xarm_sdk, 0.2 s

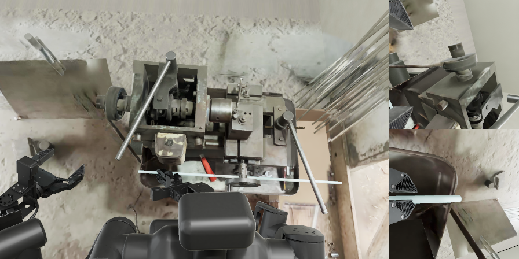R 305 209 60, 43 58 -69, 85 0 52, 12. L 265 434 480, 76 -31 -58, -39 -92 -2, 108. Camera 59 34 1404, 33 2 -95, 6 -100 0
right.set_servo_cartesian([304.9, 208.6, 60.1, 142.9, -29.7, 110.2])
right.set_gripper_position(97)
left.set_servo_cartesian([265.2, 434.2, 480.5, -178.1, -54.8, -24.5])
left.set_gripper_position(850)

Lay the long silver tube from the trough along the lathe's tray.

right.set_servo_cartesian([305.3, 217.1, 60.2, 142.9, -30.7, 110.7])
right.set_gripper_position(0)
